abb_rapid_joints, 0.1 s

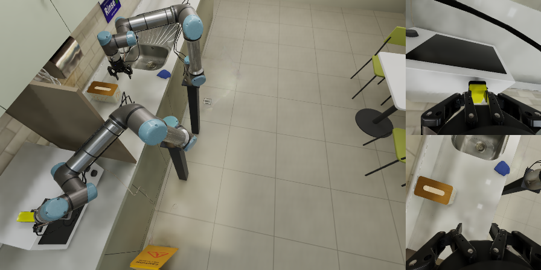R joints 121 -87 89 -92 -90 -78, 373 73 309, -1 -1 -100, -95 -32 1, 79. L joints 150 -64 77 -138 -121 37, 399 975 326, 69 16 -71, -22 98 0, 33. Camera -353 928 1293, 10 -47 -87, -98 -21 0
T_ROB_R: MoveAbsJ [121.0,-87.0,89.3,-92.2,-90.1,-77.9], vmax, fine, tool0;
T_ROB_R: g_MoveTo 79.2;
T_ROB_L: MoveAbsJ [149.6,-63.6,77.1,-137.6,-121.0,37.3], vmax, fine, tool0;
T_ROB_L: g_MoveTo 33.1;

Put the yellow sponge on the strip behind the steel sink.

T_ROB_L: MoveAbsJ [149.7,-63.7,77.2,-137.7,-121.1,37.4], vmax, fine, tool0;
T_ROB_L: g_MoveTo 0.0;
